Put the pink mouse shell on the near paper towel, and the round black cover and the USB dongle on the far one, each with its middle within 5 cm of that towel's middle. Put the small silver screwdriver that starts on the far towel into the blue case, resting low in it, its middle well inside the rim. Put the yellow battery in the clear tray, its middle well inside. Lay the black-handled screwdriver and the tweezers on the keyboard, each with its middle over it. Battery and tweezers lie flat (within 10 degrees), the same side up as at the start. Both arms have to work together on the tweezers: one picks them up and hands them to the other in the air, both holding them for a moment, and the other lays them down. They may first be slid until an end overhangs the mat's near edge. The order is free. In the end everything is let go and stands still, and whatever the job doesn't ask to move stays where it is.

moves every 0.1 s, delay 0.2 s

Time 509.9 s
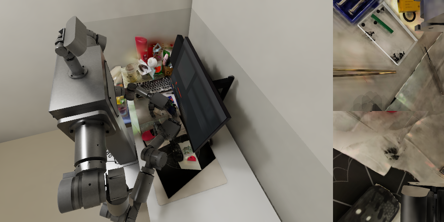C555 R500731368475597501412478457098e462701259 L495736405485596478599515495098e385688422

R496500499498497501500
R499494499
R500489500
R502491501503504498500
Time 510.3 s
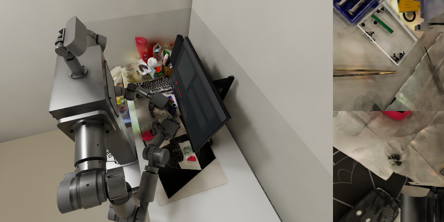C555 R498730368473596497416475453098e469699258 L495736405485596478599515495098e385688422

R505492501507510495500
R505494501508512495500
R505494501508511495500
R503496500504506497500
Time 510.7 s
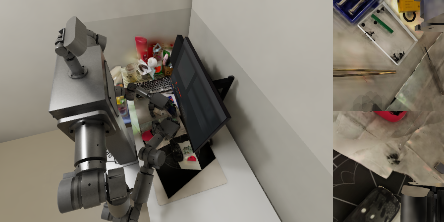C555 R499727368477597504411481459099e461701258 L495736405485596478599515495098e385688422

hold
hold
hold
hold
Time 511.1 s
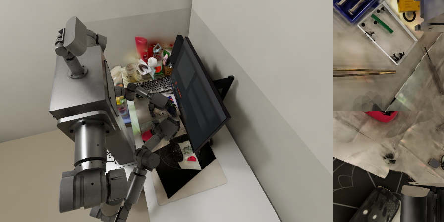C555 R500726368480597511408486465099e449702260 L495736405485596478599515495098e385688422

R503502496502507499500 L501500497
R506504490504514497500 L502500493501501500500
R503503493503509498500 L501500495
R502503493503508499490 L501500495
R505503490504513498490 L501501493499501500500
R503503493502509498500 L500500495
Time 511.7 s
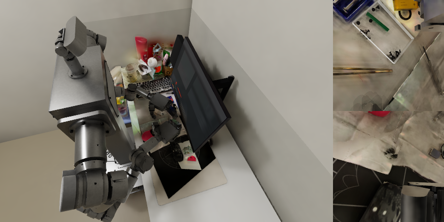C555 R501727366484597517404489476099e436701262 L496736404485597480599514495097e386688422

R503503493503508499500 L500500496
R506503490506510499500 L501501494500502500500
R504501492505508500500 L501500494
R503501491505506502490 L500500497
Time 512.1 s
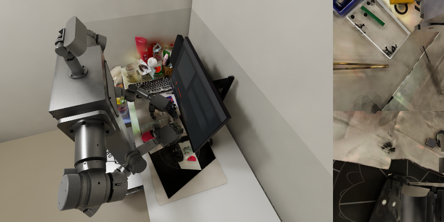C555 R504728362491596526401493492087e418696270 L496736401485597480599514493097e386688421

R505501488509507503490
R505502489508506502506
R504501490508504504496 L500496500
R504499489511503506495 L500492499
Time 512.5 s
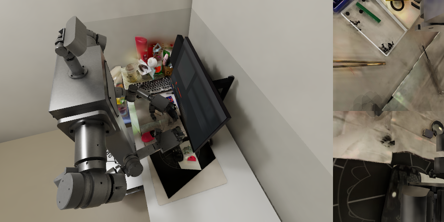C555 R505728358491593536400491501075e408691276 L496736400485597480599514492097e387688421

R504499491508502504500 L500494499
R503500492507502503500 L496493502
R503499492509502504500 L494489504500499500500
R504500490509502505500 L493489505
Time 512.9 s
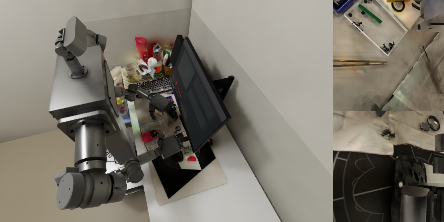C555 R507728353488586550402483504071e406689276 L496735401484597480599515492098e386688421

R502500494505501503500 L495494503
R501504497502500501500 L495494503500499500500
R501508498503500501500 L493491505499498500500
R501510497503501501500 L491491506
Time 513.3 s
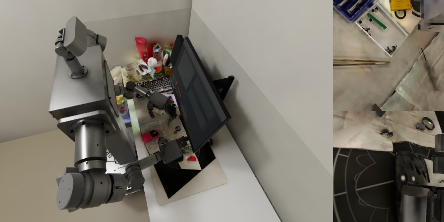C555 R508729350485580558403478505071e406689274 L493731402484597480599515493098e383687420

R501509497502501501500 L493493505500499500500
R501508499 L496496502
R500508500
R498506503
